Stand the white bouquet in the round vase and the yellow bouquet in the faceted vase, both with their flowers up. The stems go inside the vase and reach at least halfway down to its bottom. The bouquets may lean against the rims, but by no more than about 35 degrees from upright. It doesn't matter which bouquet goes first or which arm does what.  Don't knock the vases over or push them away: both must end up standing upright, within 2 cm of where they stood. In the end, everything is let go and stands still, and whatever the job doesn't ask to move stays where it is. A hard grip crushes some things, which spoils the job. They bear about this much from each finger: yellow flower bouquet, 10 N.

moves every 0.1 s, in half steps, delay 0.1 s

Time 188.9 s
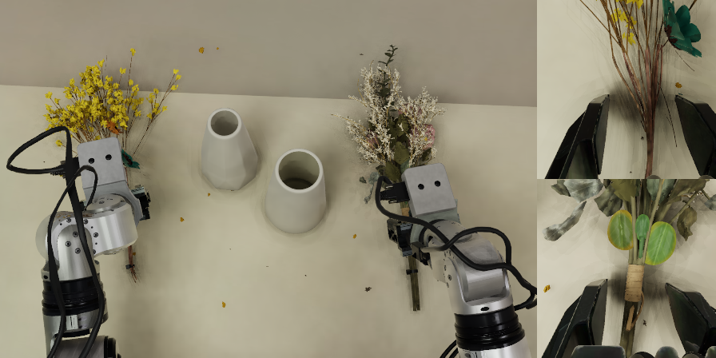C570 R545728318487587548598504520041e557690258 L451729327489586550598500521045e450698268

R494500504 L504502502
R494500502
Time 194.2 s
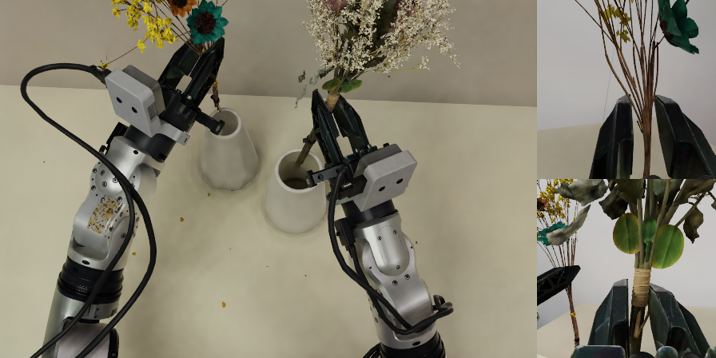C570 R514664333466471589589520540012e540702256 L486662348553469579578482440014e449693272

R494540496 L510548494
R492550492 L509560488
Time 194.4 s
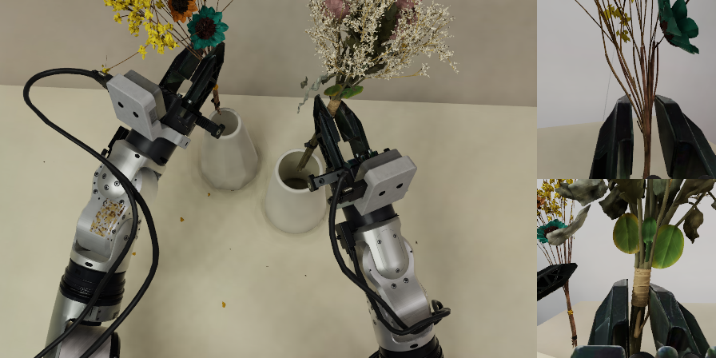C570 R514668333466472590589520540012e540703254 L486665348553469579578482440014e449694271

R489558488 L511566485
R487564489 L511572483
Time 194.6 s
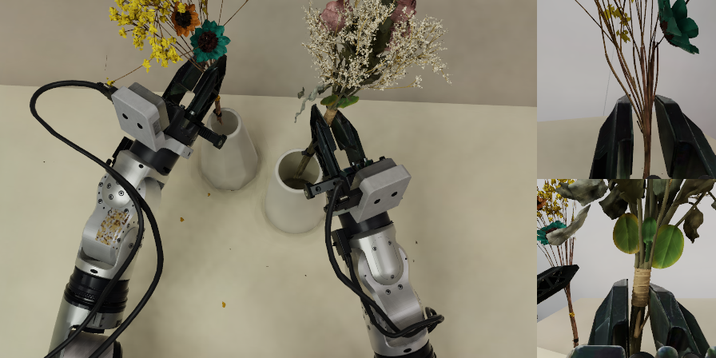C570 R513672332466472590589520540012e539705252 L487670347553470579578482440014e450697269

R485564487 L511572483
R487560489 L511568483
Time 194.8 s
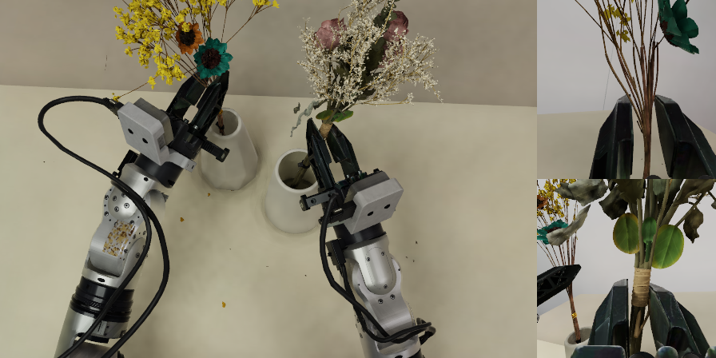C570 R512678331467472590590520540012e538707249 L487676345553470579578482440014e450700267

R487556489 L511562485
R490542492 L511548487
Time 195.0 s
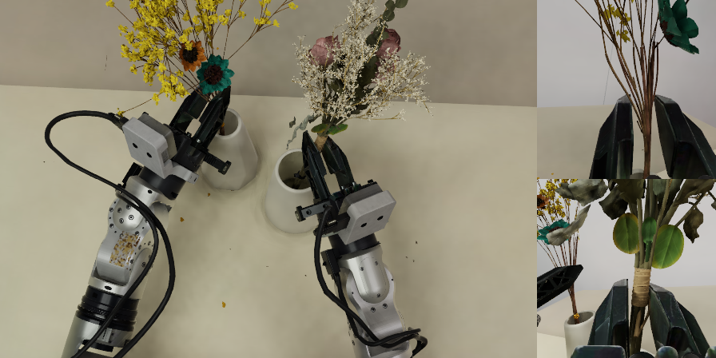C570 R512684330467472590590520540012e537708246 L487682344553470579578482440014e451702265

R492532492 L510538490
R494516496 L510524494
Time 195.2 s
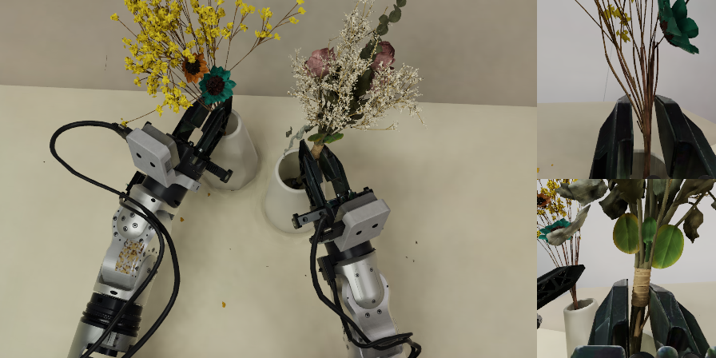C570 R511688330467471590590520540012e536709245 L487686343553469579578482441014e451703263

R496508496 L510514496
R496502498 L508510496
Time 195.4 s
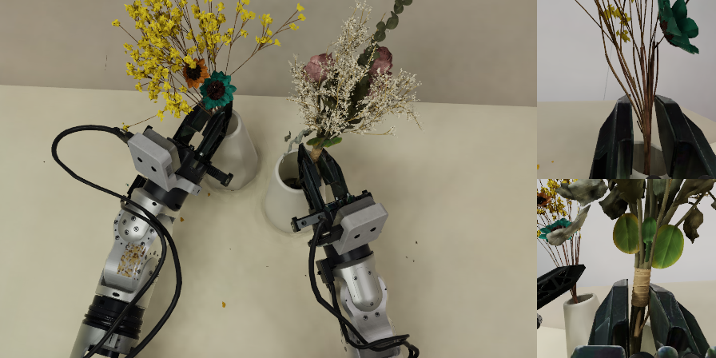C570 R511689329467471590590520539012e535709245 L487687343553469579578482441014e452703263

L510508496
L508508496
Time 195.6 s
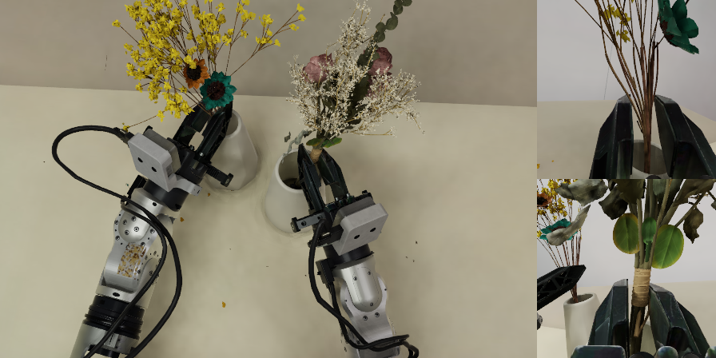C570 R511689329467471590590520540012e535709245 L487687343553469579578482441014e452703263

L510506496
L506506498
